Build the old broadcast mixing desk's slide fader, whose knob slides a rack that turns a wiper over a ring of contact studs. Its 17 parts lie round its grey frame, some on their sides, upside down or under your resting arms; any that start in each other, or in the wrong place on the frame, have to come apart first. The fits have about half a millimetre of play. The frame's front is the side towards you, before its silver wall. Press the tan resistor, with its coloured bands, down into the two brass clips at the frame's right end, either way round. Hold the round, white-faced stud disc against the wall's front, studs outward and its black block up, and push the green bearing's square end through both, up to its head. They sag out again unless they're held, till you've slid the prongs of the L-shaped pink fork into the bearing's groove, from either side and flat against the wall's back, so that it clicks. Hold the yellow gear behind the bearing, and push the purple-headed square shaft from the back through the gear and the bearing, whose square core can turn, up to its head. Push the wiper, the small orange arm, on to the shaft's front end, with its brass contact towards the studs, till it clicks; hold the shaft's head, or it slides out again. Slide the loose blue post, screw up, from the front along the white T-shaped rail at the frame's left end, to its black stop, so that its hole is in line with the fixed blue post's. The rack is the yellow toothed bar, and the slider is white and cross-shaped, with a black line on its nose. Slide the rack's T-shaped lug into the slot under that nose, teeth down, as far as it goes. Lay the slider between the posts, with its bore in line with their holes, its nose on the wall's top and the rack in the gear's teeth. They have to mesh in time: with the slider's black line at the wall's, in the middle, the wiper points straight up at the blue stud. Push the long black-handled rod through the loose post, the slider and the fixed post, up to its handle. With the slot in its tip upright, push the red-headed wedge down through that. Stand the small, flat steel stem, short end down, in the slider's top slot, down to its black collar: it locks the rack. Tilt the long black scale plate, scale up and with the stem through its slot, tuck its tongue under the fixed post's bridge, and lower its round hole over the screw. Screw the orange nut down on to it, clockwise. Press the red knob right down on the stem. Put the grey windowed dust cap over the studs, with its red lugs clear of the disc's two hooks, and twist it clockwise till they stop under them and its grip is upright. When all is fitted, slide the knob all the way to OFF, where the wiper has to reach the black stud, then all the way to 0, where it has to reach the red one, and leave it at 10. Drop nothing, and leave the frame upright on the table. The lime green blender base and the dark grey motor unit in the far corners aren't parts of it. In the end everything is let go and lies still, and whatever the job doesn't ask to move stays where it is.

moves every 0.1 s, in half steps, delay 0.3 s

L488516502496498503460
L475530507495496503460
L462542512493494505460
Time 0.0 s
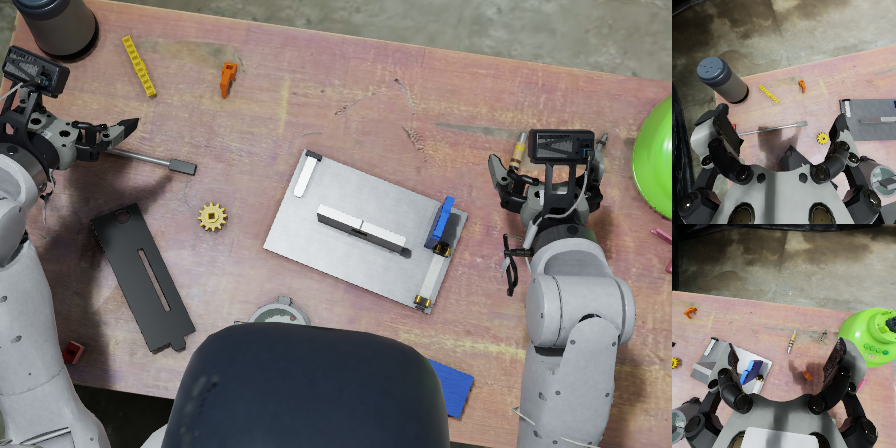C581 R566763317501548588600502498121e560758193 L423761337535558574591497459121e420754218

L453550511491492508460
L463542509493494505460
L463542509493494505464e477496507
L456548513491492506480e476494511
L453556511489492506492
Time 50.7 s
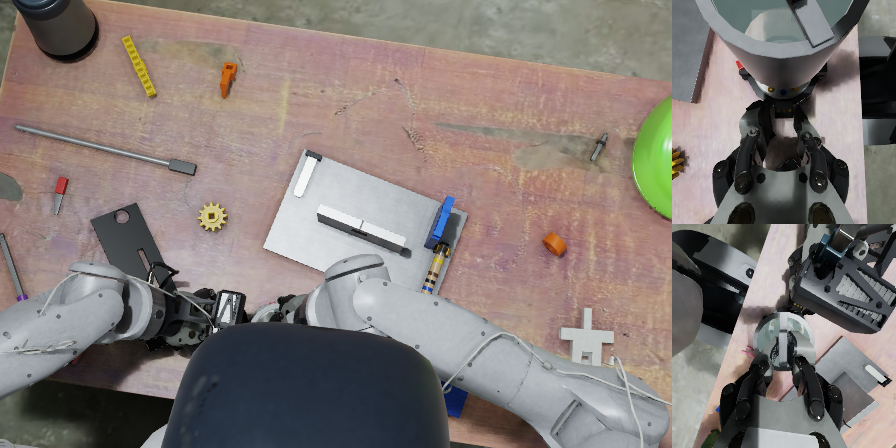C581 R481801260445582486474499597012e581744230 L467822261571569487482500402025e375728226

R566494503498514500490e560468476 L500500500500492500490
R572496504500514498490 L500500500500486500490
R578498505500514498490 L501500494498484500490e490490490
R551498500500510500490 L501498494498490500490e493492495
R553500502500510500490 L502498489498490500490
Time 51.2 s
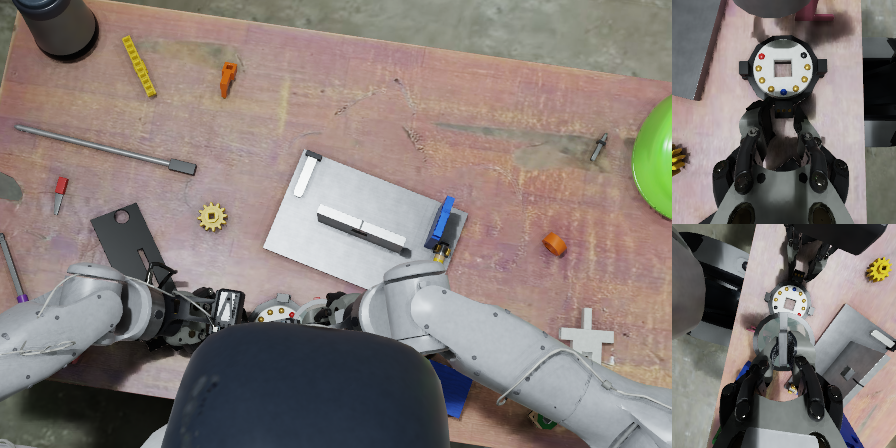C581 R496798261444582492484499599012e593738225 L466822261572569490486501401025e374727225

R562498502498512500490 L503498493500482498490
R578502505500514498490 L502498491500478498490
R551500502500510500490 L502500491498486498490
R553504500500510498490 L504500491498486498490
R562502502500512500490 L503498495498480500490
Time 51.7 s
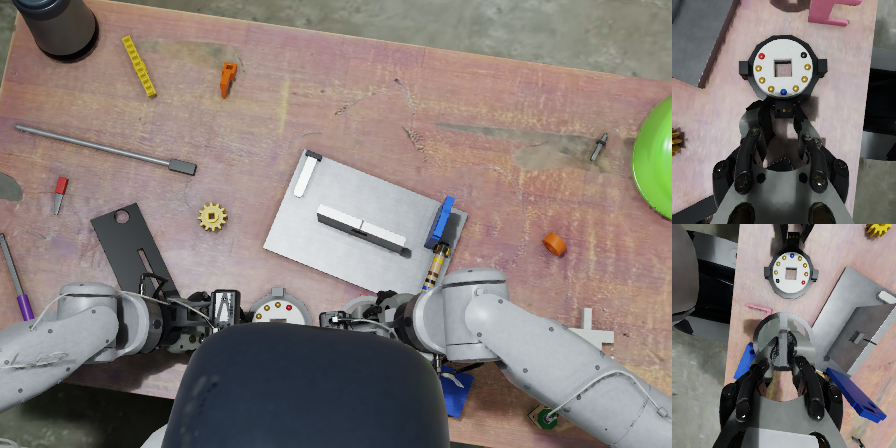C581 R512797262443582498495499600012e605731216 L466822262572569501500501400025e373726222

R578506505500514498490 L502498489498480498490
R555504501500510498490 L502498491498488498490
R555506499498510498490 L503500493498486498490
R562508502498512500490 L504500497500480500490
R578512505500516498490 L504498491498480498490
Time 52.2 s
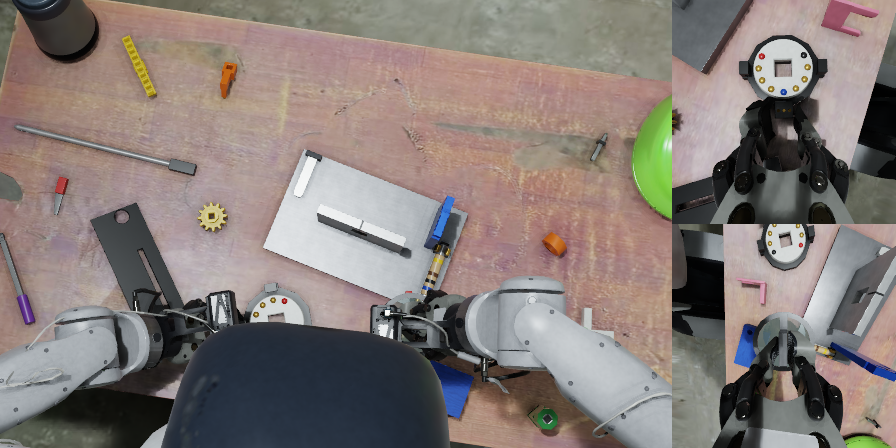C581 R527798263443582504505498600012e613721208 L466822262571569511516500401025e372725217

R555510501500510498490 L504498489498486498490
R553516500500510498490 L504500491498486498490
R560522503500512500490 L505500495498480498490
R576530501498514498490 L503500493498478498490
R551520500498510498490 L502500491498486498490
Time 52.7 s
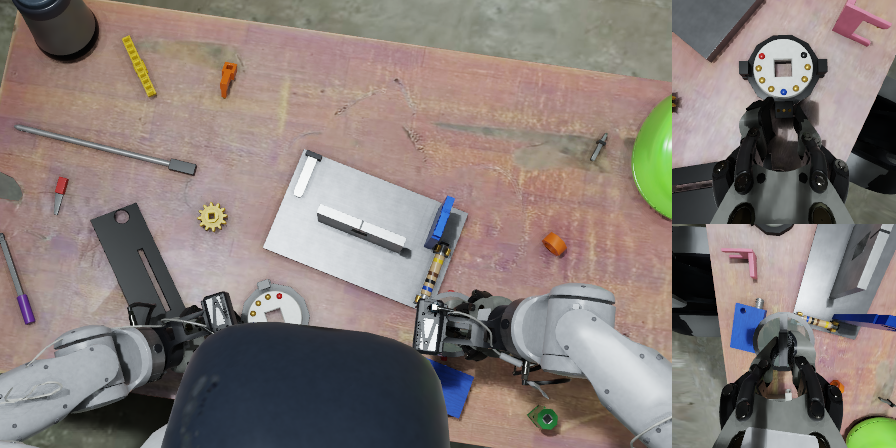C581 R541799264443582510515498599012e617712201 L466822262568569523532500405025e372724213

R547526501500508498490 L502500491498484500490
R551532502500510500490 L503500493498476500490
R549530499498510498490 L504500491498480498490
R534522497498506498490 L504500491498484498490
R528520499498506500490 L503500493498484498490
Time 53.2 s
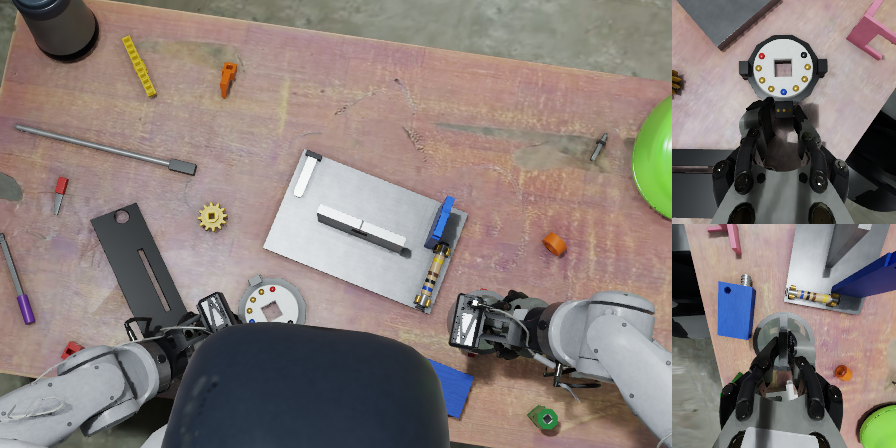C581 R554805265445582515523498597012e619708198 L465822262563570534546501411025e372725209

R518514497 L503500493498492498490
R507506495 L503500493
L503500495500500498514
L503500495500500498512
L501500496498500500509
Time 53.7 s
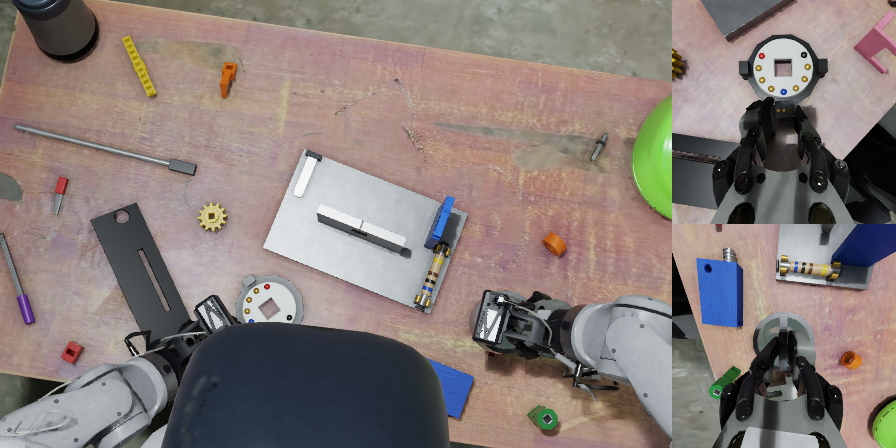C581 R562809265446583517529499596012e619707197 L465822262559569541557500418025e374726205

L501500496
L503498495
L501500496
hold
L492490489
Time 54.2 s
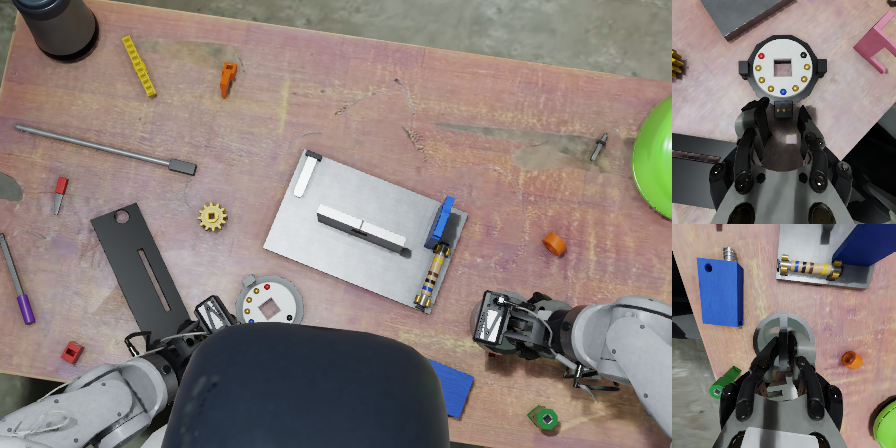C581 R562809265446583517529499596012e619707197 L465822262559570540556500417036e373725205

L485480485
L485478485
L492488489
L496488493
L499484494500502502500
L501486494500504502500
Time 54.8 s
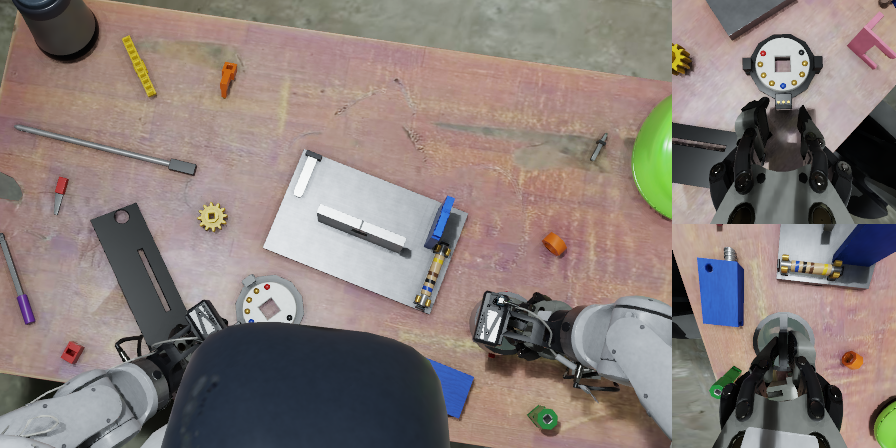C581 R562810265446583517529499596012e619707197 L462819260559570540556500417036e370721205

L501488494500504502500
L499488494498504502500
L501486494498504502500
L501488494
L501494496
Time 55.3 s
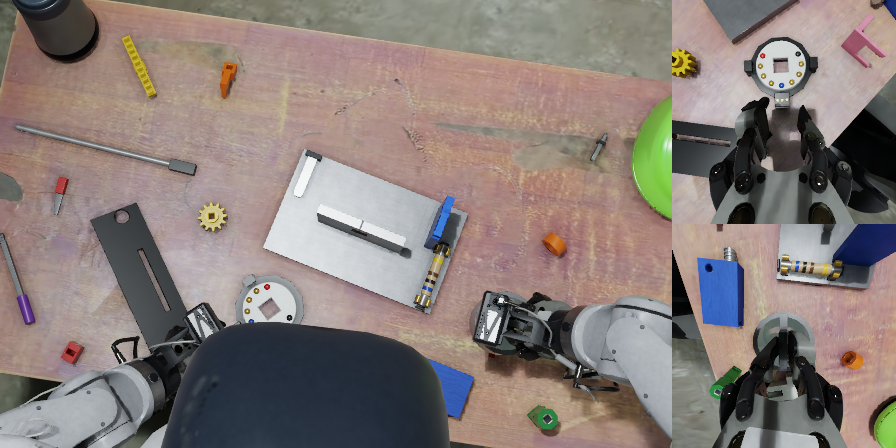C581 R562810265446583517529499596012e619707197 L462816259559570539554501416036e369719206

hold
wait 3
L509498496502516508500
L518498498503530516500
L524492506505532517500
L525492505505532517500
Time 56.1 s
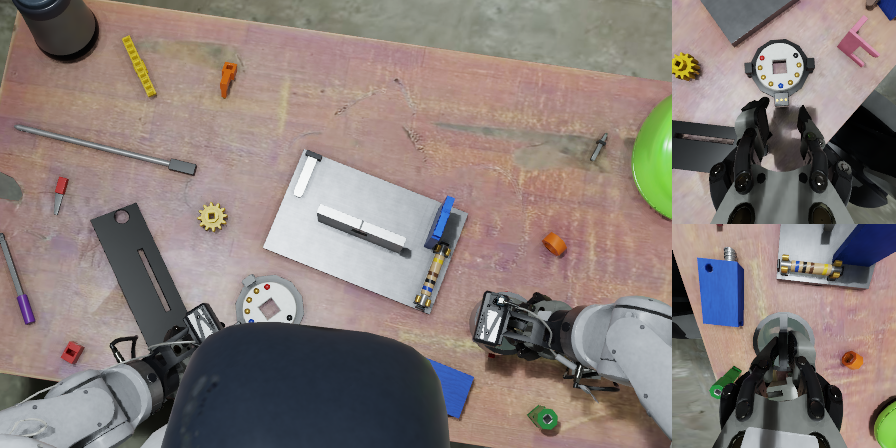C581 R562810265446583517529499596012e619707197 L462814257559573535549503413036e368718208

L527492503503534518500
L526492507503534518500
L526492509505532517500
L526492507505532517500
L527492505505534515500
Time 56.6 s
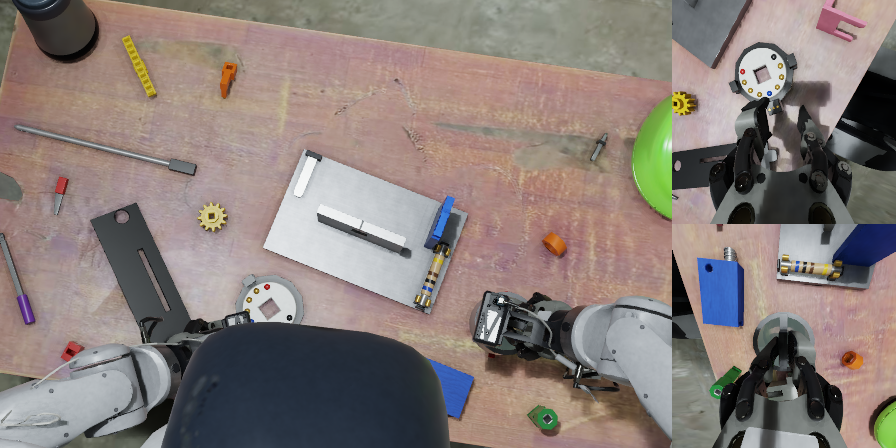C581 R562810265446583517529499596012e619707197 L467814256553583519518511402036e370722214

L528494507505534515500
L527494505505532517500
L527494505505532517500
L527496505503534518500
L526498507503532518500
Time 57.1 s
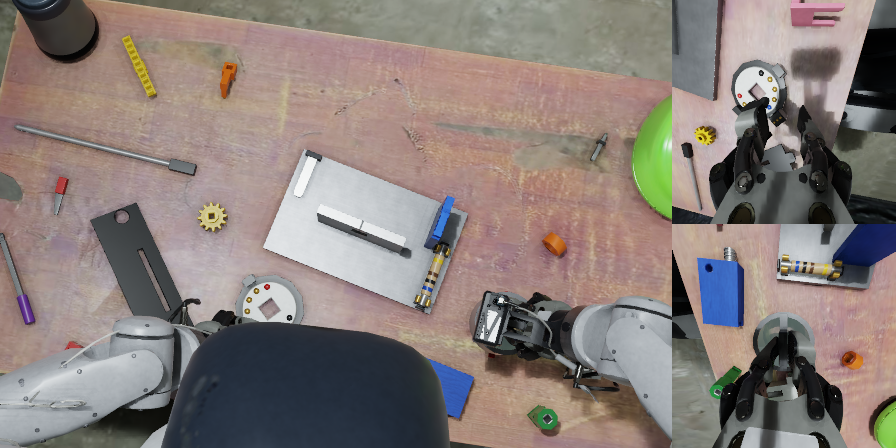C581 R562810265446582517529499596012e619707197 L472814256542591507485515402036e376729221

L528498507505532515500
L527500503505534515500
L525500503503534518500
L525500503503532518500
L527500505503532518500e546508570
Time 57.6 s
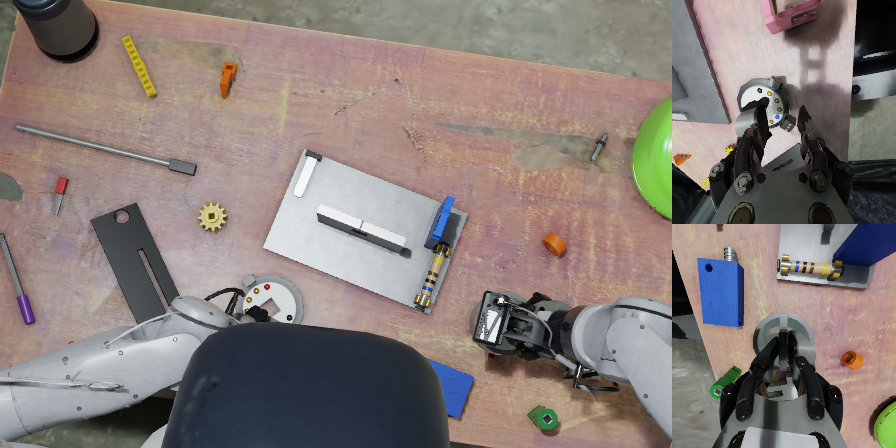C581 R562810265446582517529499596012e619707197 L477814256527596500454512412036e386737230

L525500503503530516500e542498577
L514498509504522511500
L511500504504518509500
L513500502502520510500e528490549
L516500501502520510500e534484560
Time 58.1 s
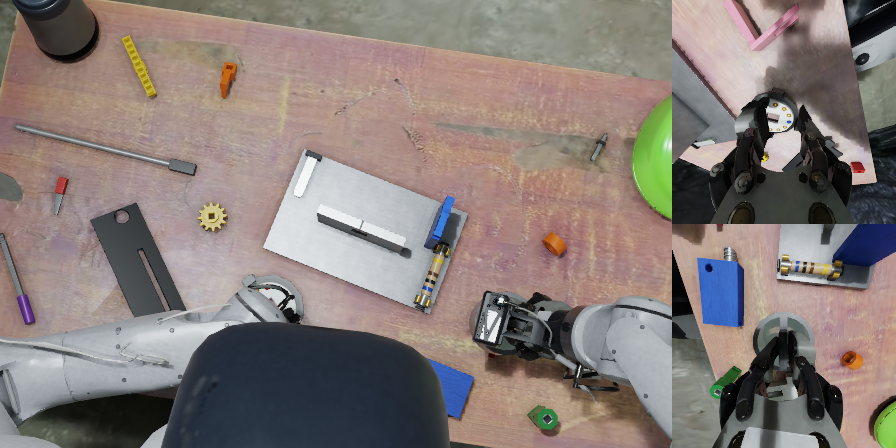C581 R562810265446582517529499596012e619707197 L481814256511599497431505427036e397740243

L508500509504514509500
L509500502502514508500
L511500502502516508500e529484545
L509500502503510504500e520484539
L502500508502504502500
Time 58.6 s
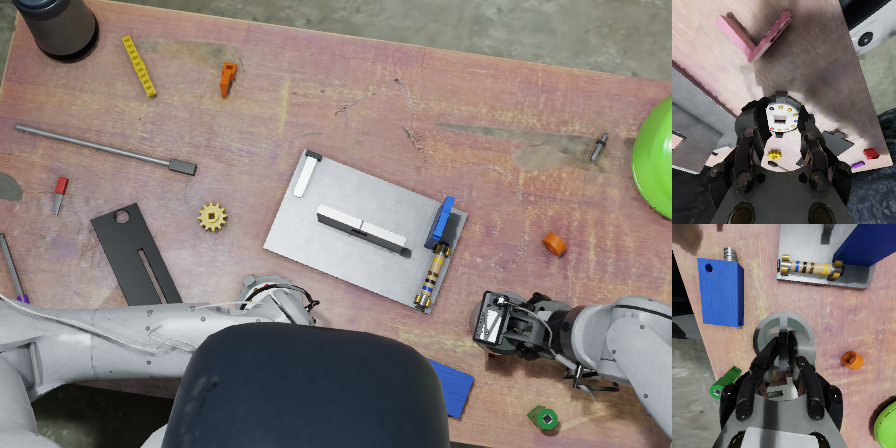C581 R562810265446582517529499596012e619707197 L483815256502600497421500438036e403739252

hold
hold
hold
hold
hold
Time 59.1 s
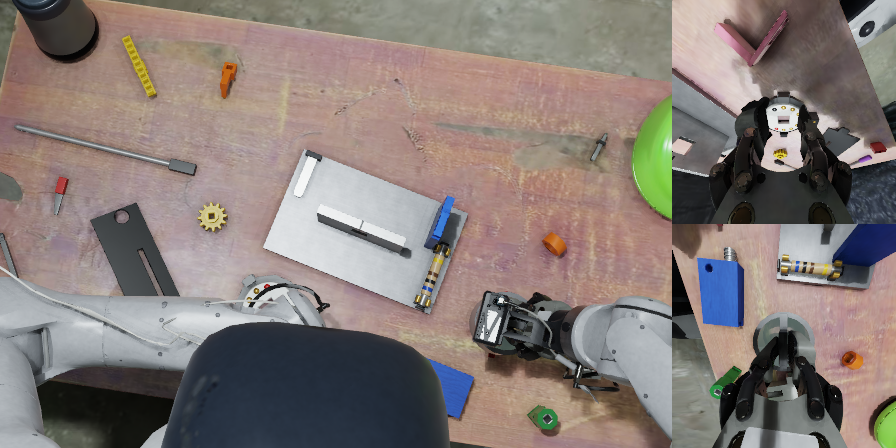C581 R562810265446582517529499596012e619707197 L484815256500600497419499442036e406737257

hold
R500506500
R500512500
R500514500502500500490
R498514500
R498516500
R498512500
R498504500
hold
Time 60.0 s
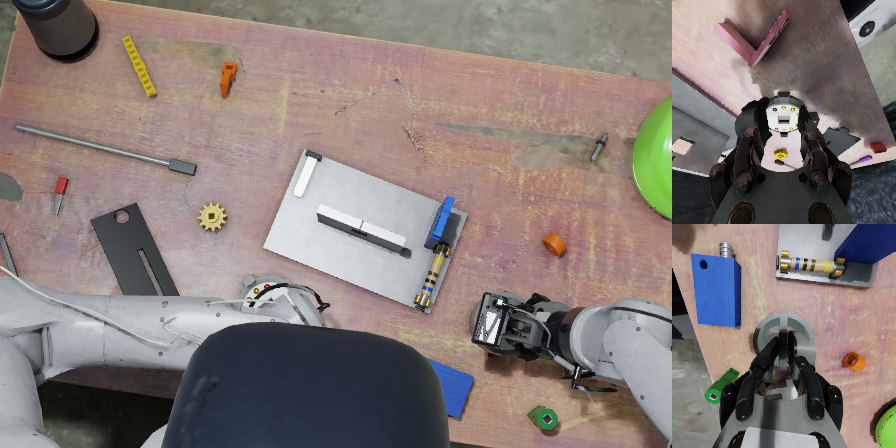C581 R562812265446582518528498596012e619708198 L484815256500600497419499442036e406737257

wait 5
R502502500500502502514
R502502500500502502508
R502502498500500500505
hold
hold
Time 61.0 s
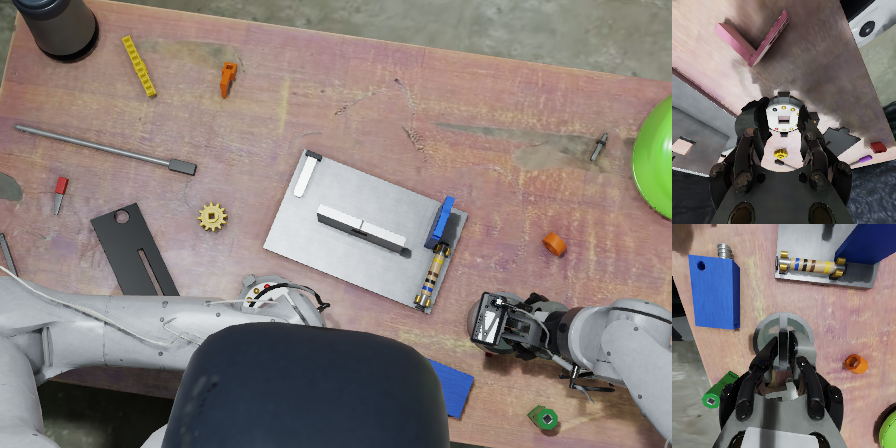C581 R561813265445582518529498596017e619709198 L484815256500600497419499442036e406737257

hold
R509488496
R515476495
R522466496
R522460498
R520466500
R516474501
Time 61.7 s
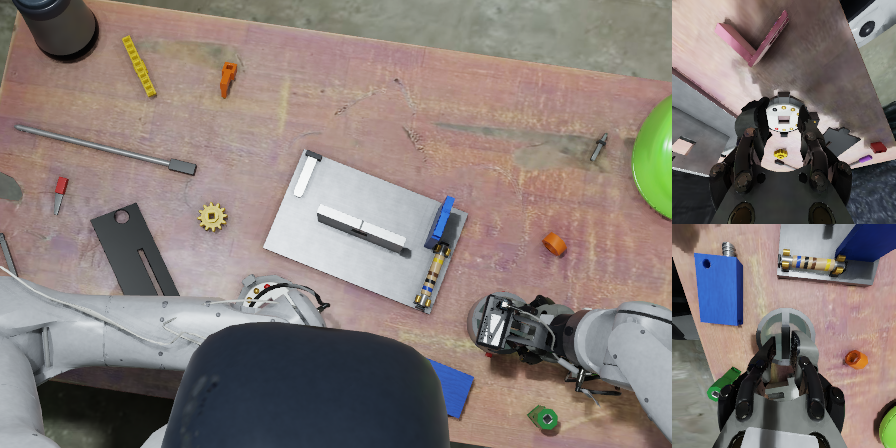C581 R563810264445582518529499596019e619706197 L484815256500600497419499442036e406737257

R509486502
R505494503
R500496502
hold
hold
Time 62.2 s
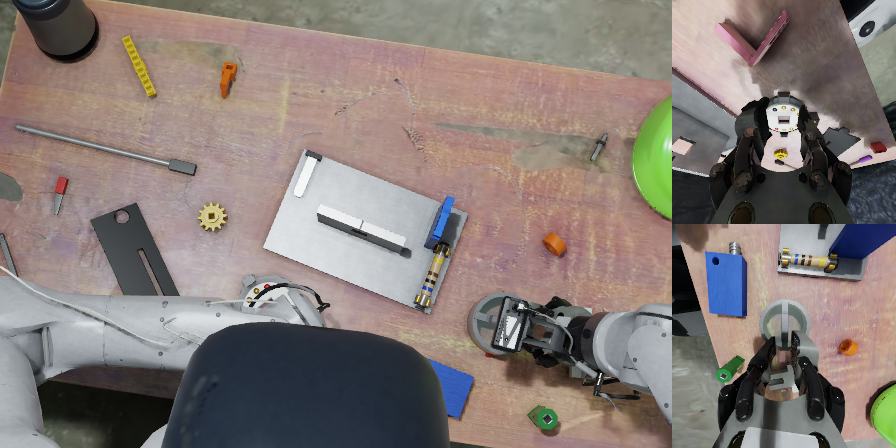C581 R567805263445582518529499596019e621700195 L484815256500600497419499442036e406737257

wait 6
R506490489501498504529
R514480477502496510529
R530494453501496516518
R539510437502494520500
R535518448498496513500
R535518450498498513500
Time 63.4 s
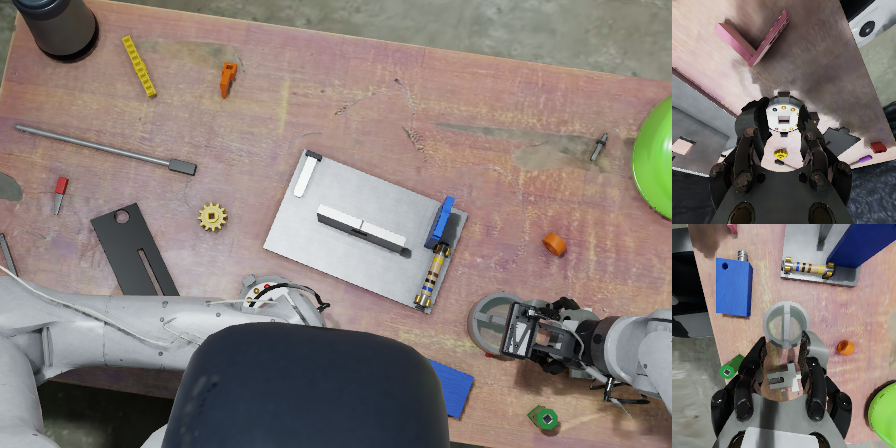C581 R567801260438576519526498596048e621696193 L484815256500600497419499442036e406737257

R533516442502494522500
R541522437500496518500
R537522440500496518500
R533520440502494520500
R532522445501496516500
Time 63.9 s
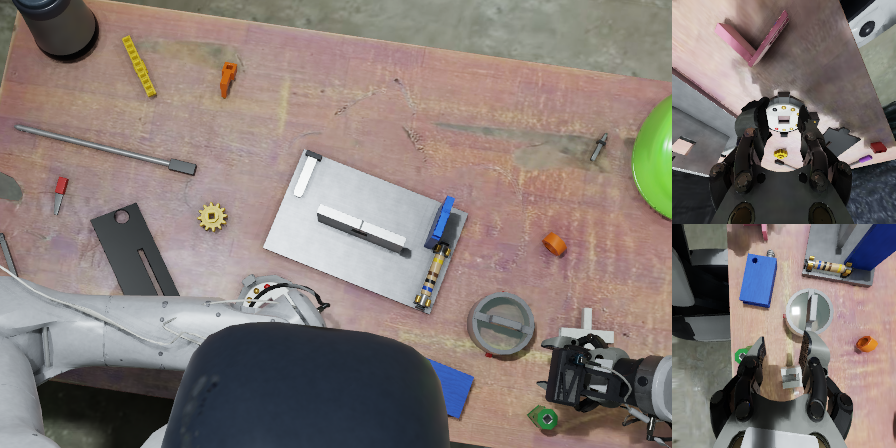C581 R574803249425564517522499598048e621692191 L484815256500600497419499442036e406737257

R517516464498498511500
R513512471498498509500
R511510473500498510500
R513512471500498508500
R509510476501498506500
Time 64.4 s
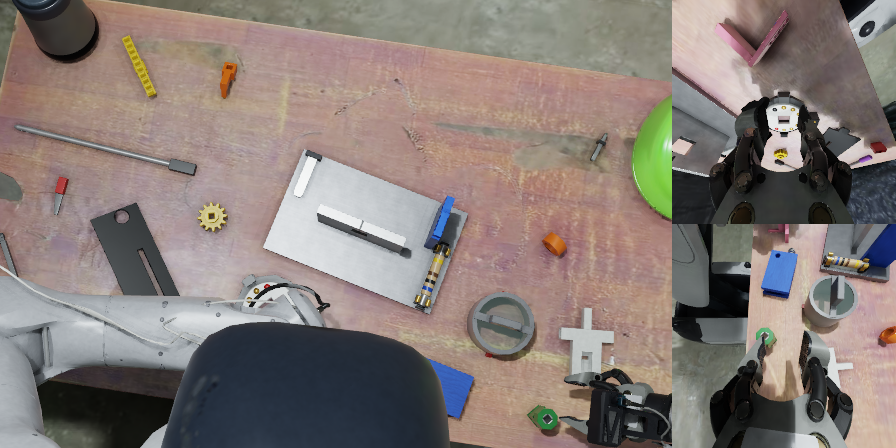C581 R581806237415551515517500599048e621697191 L484815256500600497419499442036e406737257

R508508480501498506500
R505508485
R505508485499500504500
R505506483499498506500
R507508482
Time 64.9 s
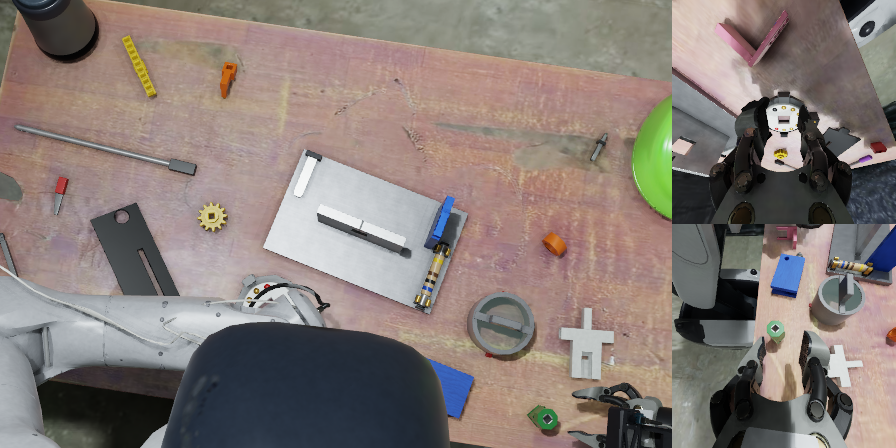C581 R583807233413546514516500599048e620700192 L484815256500600497419499442036e406737257

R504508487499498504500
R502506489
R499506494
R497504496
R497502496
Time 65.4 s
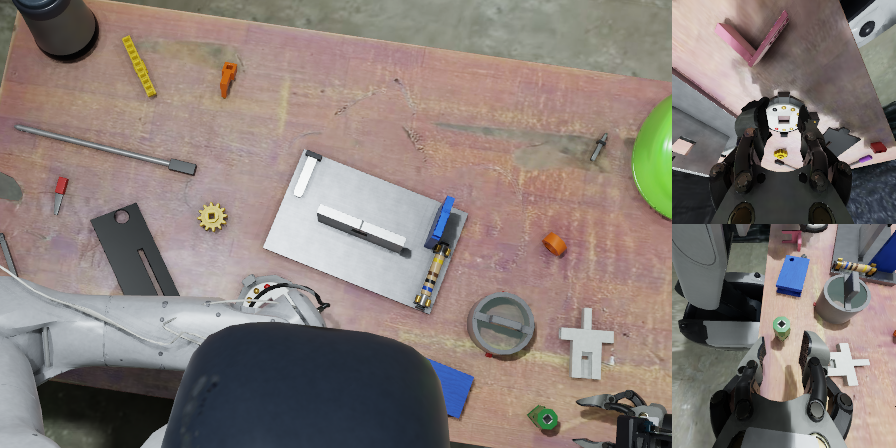C581 R584808230410543513514500599048e620702192 L484815256500600497419499442036e406737257

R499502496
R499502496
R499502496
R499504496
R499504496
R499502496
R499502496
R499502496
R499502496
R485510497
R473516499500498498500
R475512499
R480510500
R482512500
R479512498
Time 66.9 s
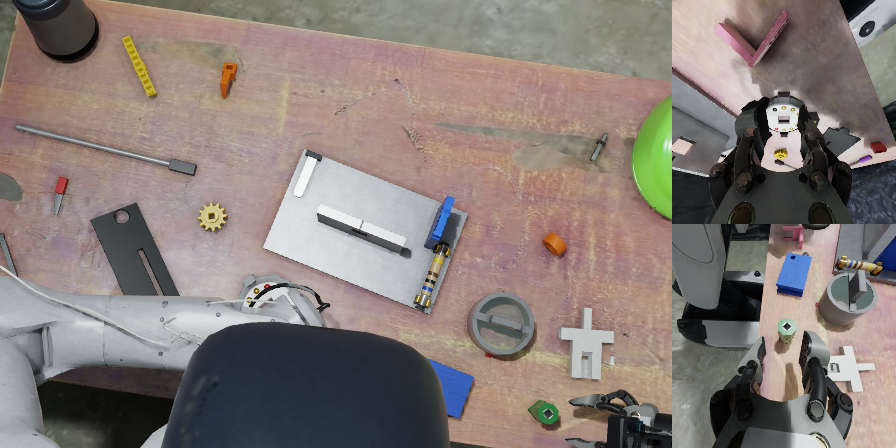C581 R581810230411543512514500599048e620704192 L484815256500600497419499442036e406737257

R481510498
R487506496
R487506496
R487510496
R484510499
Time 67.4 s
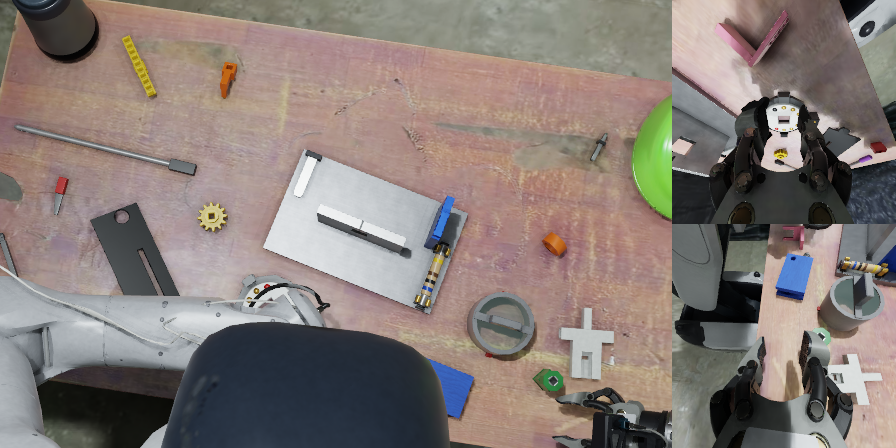C581 R578812231411543512514500599048e619705192 L484815256500600497419499442036e406737257

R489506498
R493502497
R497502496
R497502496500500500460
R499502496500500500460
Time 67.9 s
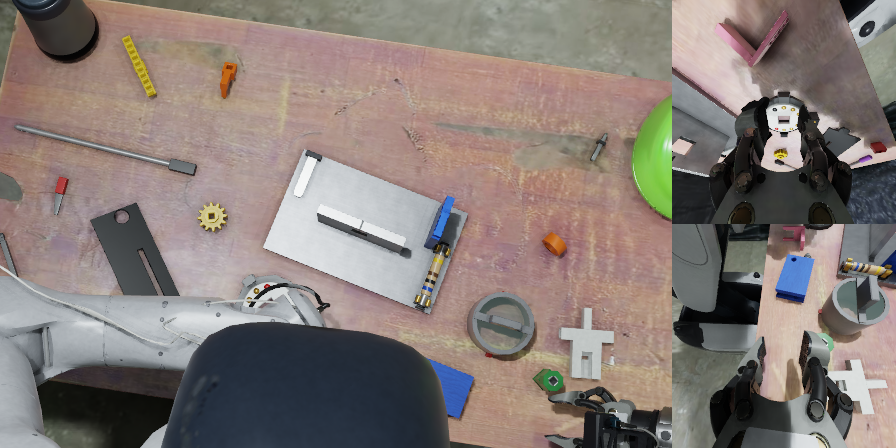C581 R576813231411543512514500599048e619706193 L484815256500600497419499442036e406737257

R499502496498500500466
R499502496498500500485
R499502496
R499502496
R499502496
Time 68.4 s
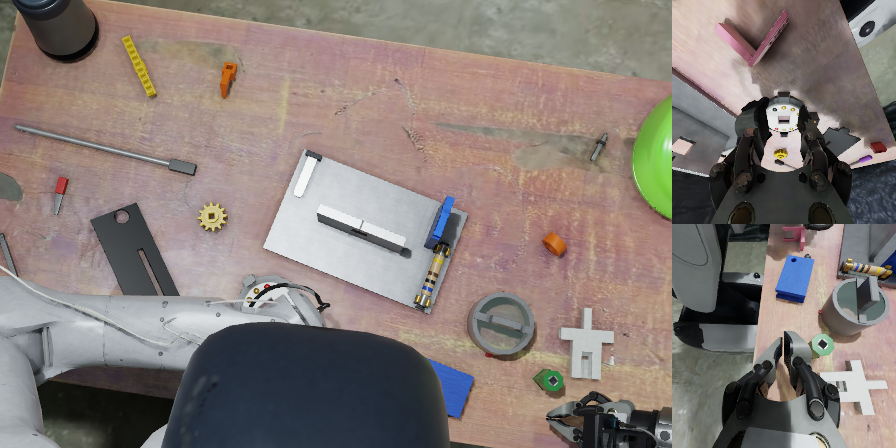C581 R576813231411543512514500599000e619706193 L484815256500600497419499442036e406737257

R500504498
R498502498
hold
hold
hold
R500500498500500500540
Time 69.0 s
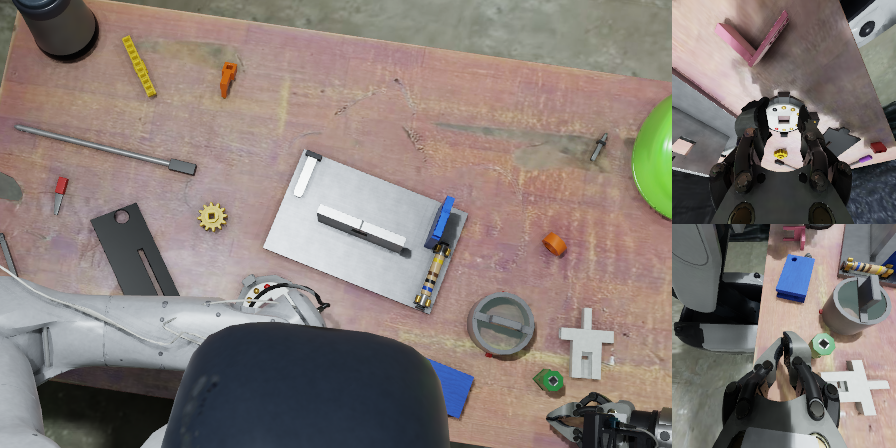C581 R575813231411543512514500599000e619706193 L484815256500600497419499442036e406737257

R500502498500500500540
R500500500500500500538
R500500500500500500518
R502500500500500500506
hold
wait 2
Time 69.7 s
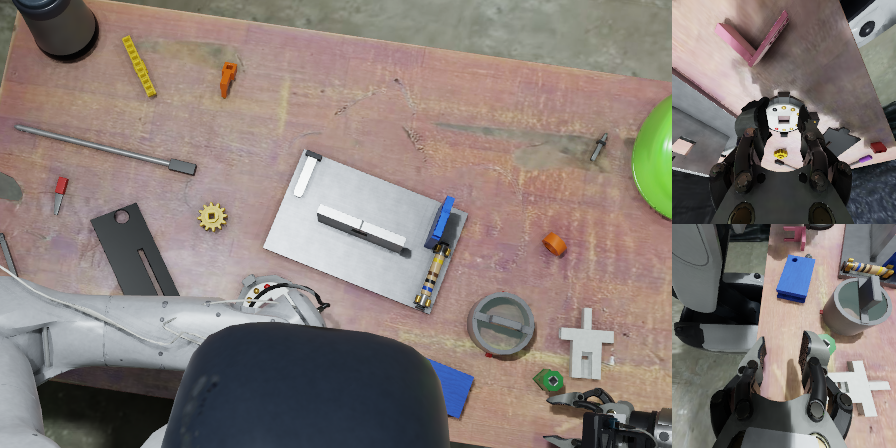C581 R575813231411543512514500599048e619706193 L484815256500600497419499442036e406737257

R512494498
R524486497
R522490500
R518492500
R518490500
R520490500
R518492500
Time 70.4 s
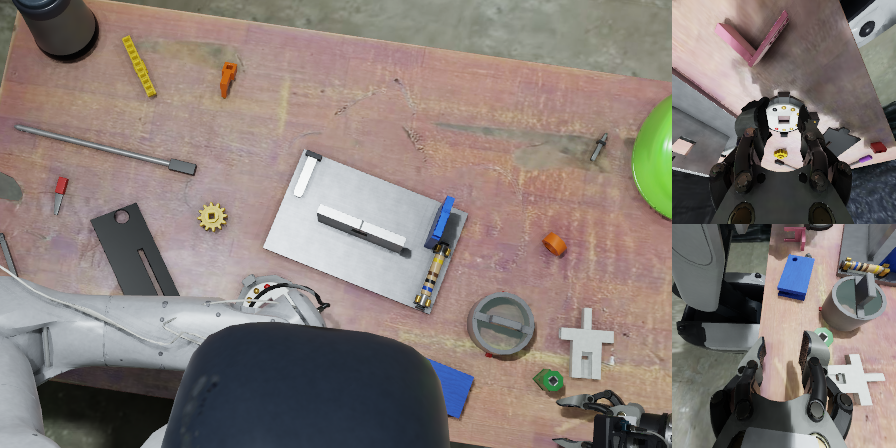C581 R579811230410543512513501599048e619705192 L484815256500600497419499442036e406737257

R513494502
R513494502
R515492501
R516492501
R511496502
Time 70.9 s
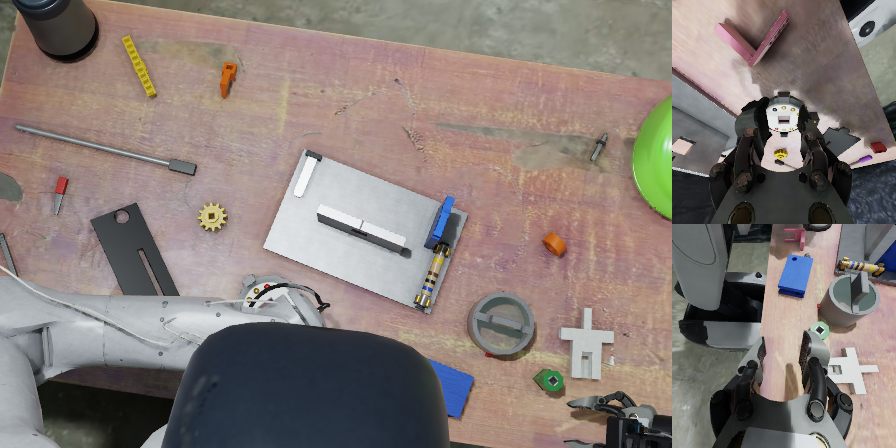C581 R582809230410543512513501599048e620704192 L484815256500600497419499442036e406737257

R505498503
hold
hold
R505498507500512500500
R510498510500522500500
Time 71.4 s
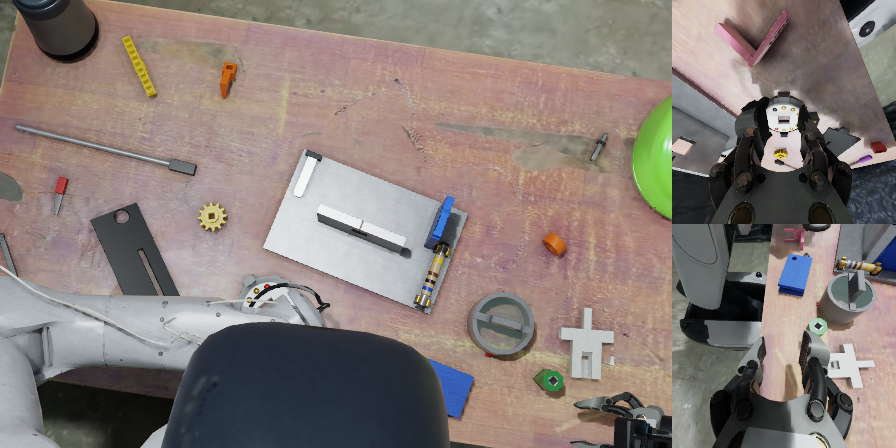C581 R584809229410543512514501599048e620702192 L484815256500600497419499442036e406737257

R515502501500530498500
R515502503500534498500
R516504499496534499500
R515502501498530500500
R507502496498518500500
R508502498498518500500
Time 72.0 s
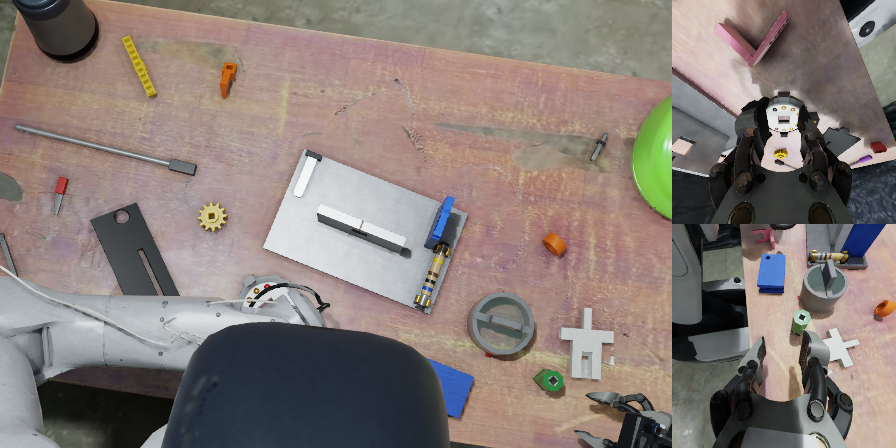C581 R588808234418543538541499591048e620699191 L484815256500600497419499442036e406737257

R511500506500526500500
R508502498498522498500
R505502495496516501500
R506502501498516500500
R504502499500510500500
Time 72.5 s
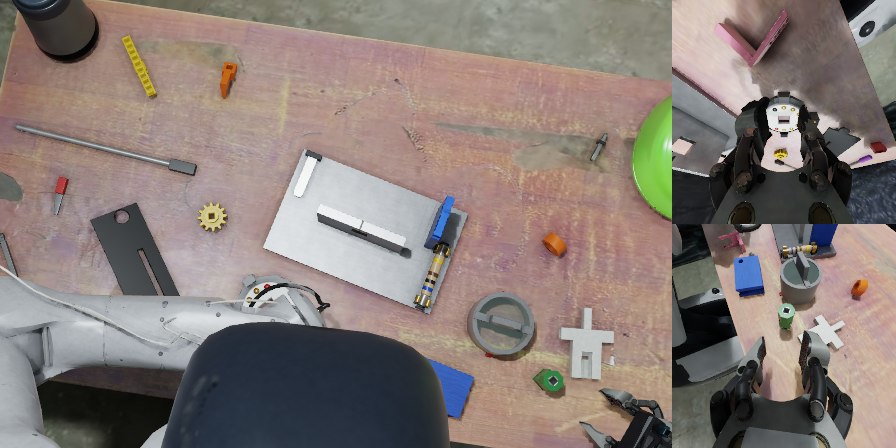C581 R591808235427543554559499581048e621697190 L484815256500600497419499442036e406737257

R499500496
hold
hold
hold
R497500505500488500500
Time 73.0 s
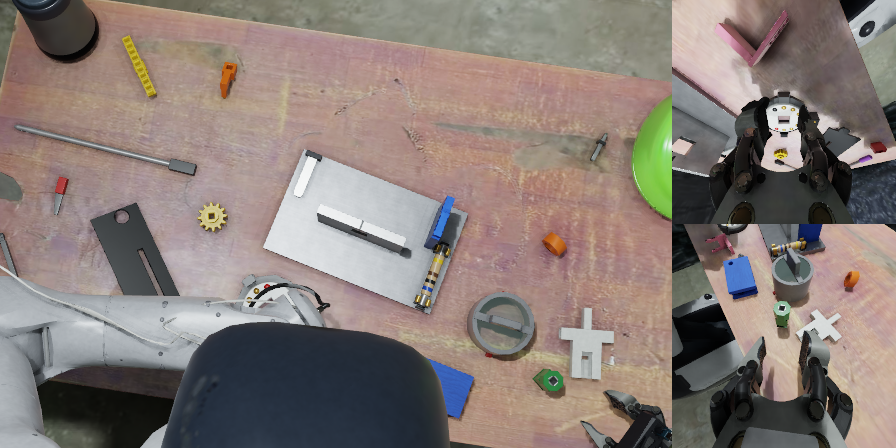C581 R592809235431543559565500576048e621697190 L484815256500600497419499442036e406737257

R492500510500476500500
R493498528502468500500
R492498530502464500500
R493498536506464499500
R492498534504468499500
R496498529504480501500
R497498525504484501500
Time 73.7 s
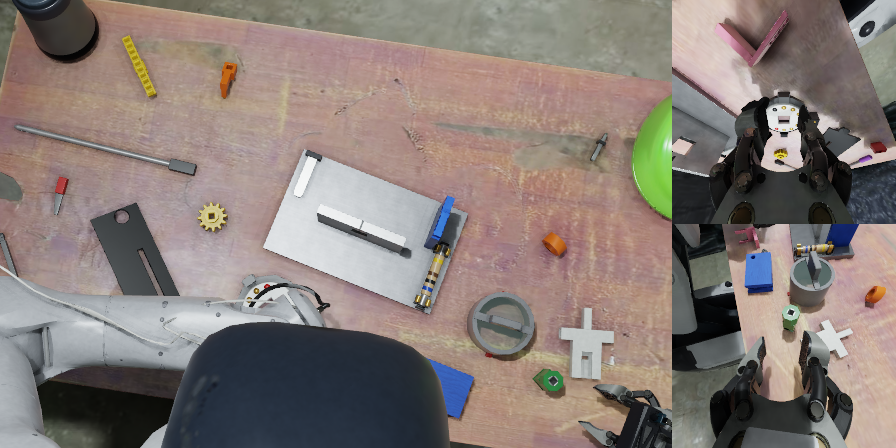C581 R589809237417544534538502592048e620701191 L484815256500600497419499442036e406737257

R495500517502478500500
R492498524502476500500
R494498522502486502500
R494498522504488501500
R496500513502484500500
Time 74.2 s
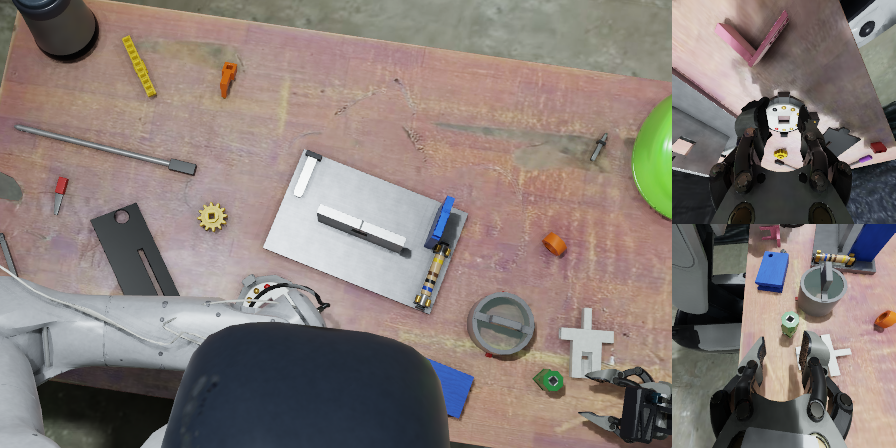C581 R588809240411544515518502598048e619706194 L484815256500600497419499442036e406737257

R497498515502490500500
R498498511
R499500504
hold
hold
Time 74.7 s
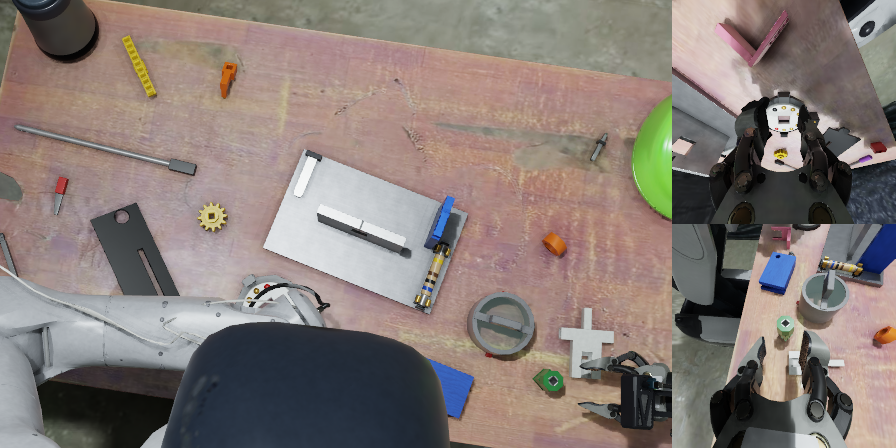C581 R587808243410543508509500600048e618710197 L484815256500600497419499442036e406737257

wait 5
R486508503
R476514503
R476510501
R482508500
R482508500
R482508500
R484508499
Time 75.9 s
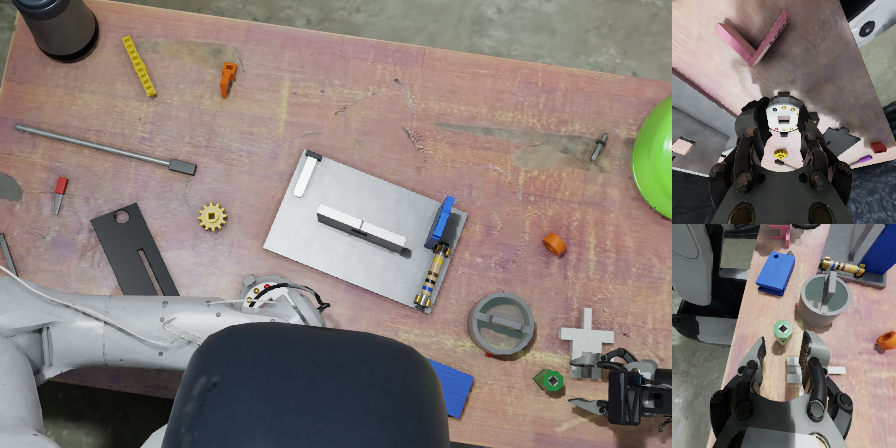C581 R583811244411544508509500600048e618711197 L484815256500600497419499442036e406737257

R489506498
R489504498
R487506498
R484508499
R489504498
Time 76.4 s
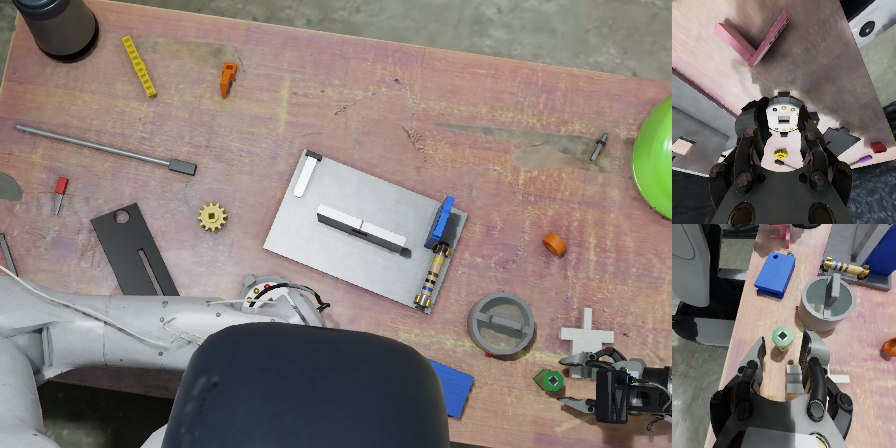C581 R580813244411544508509500600048e617712198 L484815256500600497419499442036e406737257

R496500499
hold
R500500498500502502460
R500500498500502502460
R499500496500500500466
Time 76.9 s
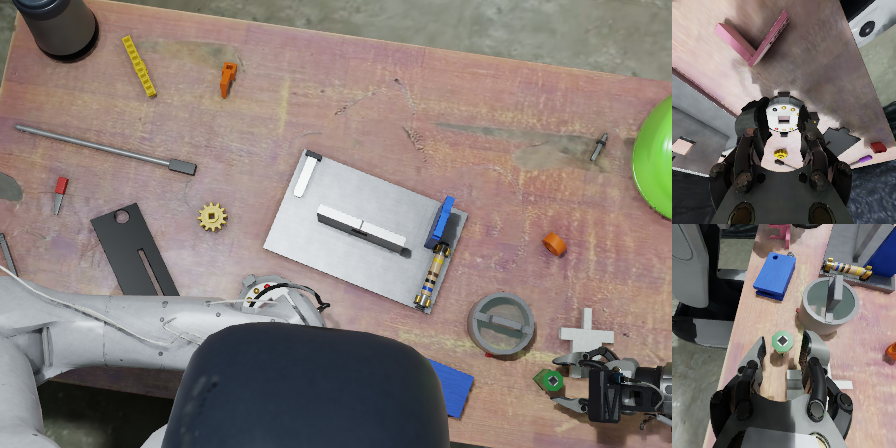C581 R578813244410544508509500600048e617713198 L484815256500600497419499442036e406737257

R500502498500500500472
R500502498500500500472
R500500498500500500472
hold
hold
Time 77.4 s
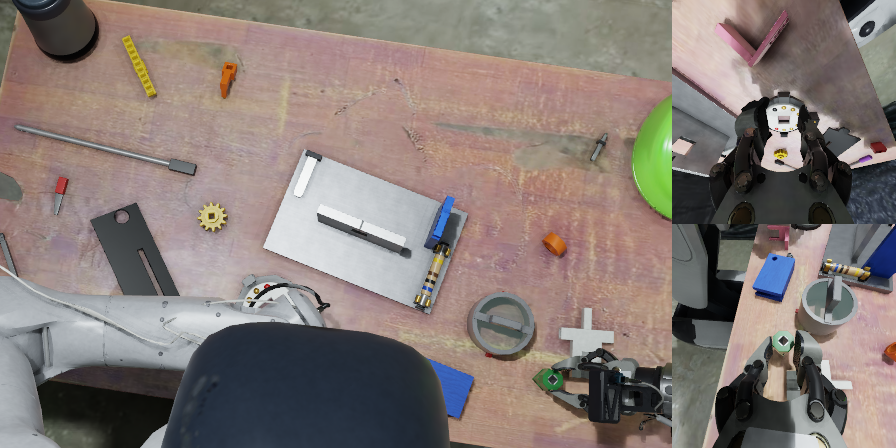C581 R578813244410543509510500600029e617712197 L484815256500600497419499442036e407737257

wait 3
R502490498 L502500498507500505500
R502482498 L502500498512500508500
R502478500 L504500491508502509500e526490528
R500484502 L503502493505502507500e523480536
R500486502 L501500504512502508500
R500486500 L500500500514500509500
R500484502 L505500495512502510500
R500486502 L502500502512504510500e556456558
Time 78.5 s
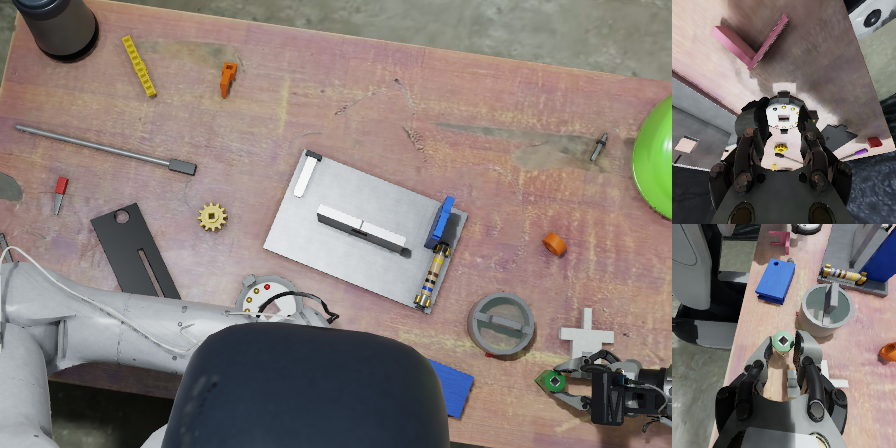C581 R578810244410543509509500600029e618709196 L484815256493600507419498441036e413735263

R500492502 L501500504514504509500e559456550
L501500504514504509500
L501500504507502507500
Le516486511
L499500504e508490509
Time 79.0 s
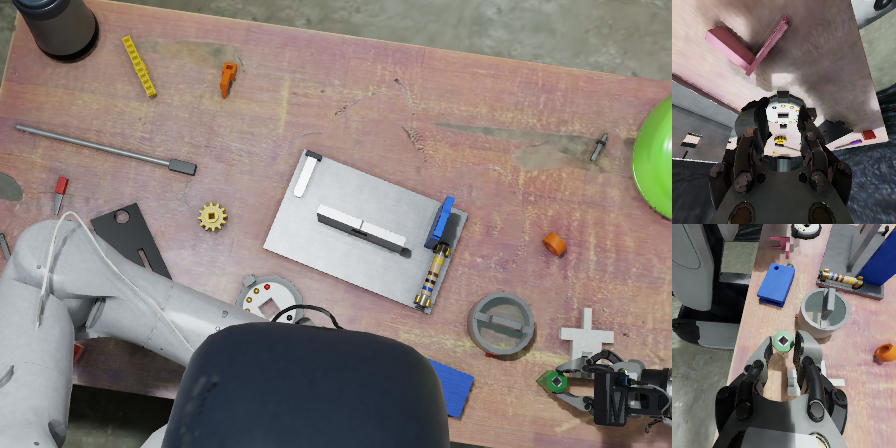C581 R578807244410543509509500600029e619707196 L485815255485597517419498442036e424728272

hold
hold
hold
L496514503
L495526505
